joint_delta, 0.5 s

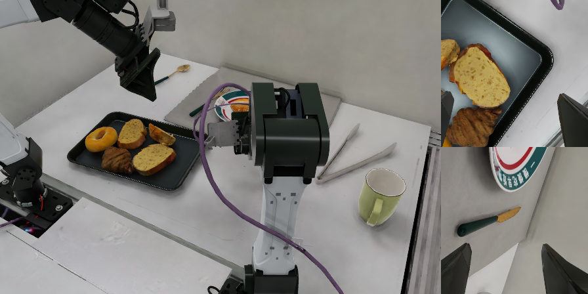R joints 28 98 43 26 -6 -94, 416 -105 101, 71 50 -50, 40 30 87, 49. L joints -44 72 83 -56 4 4, 226 81 284, 46 -52 -72, -75 -66 0, 72. Camera -313 -374 709, 66 35 -66, 47 -88 0

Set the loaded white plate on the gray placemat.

R495469492463485495501
